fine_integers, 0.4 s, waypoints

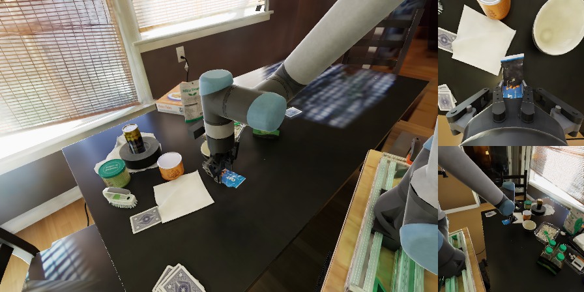R 453 118 92, 0 0 -100, -7 -100 0, 40. Camera 162 471 555, 51 -60 -62, -79 -60 -7
45299,11800,9212,31375,-1060,-73,3975

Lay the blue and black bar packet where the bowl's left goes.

40411,11091,2454,31393,-29,-34,0
